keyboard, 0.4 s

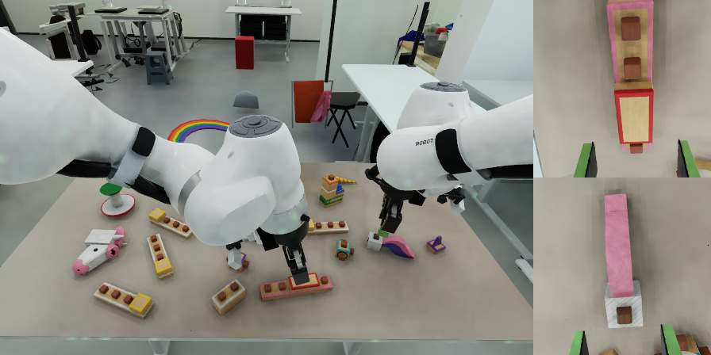R 292 505 468, 0 100 0, -35 0 -94, 54. L 79 498 345, 25 97 5, -17 0 99, 53. Camera 584, 1 61 79, 100 -2 0

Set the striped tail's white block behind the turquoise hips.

R> f45 w1 L> x1
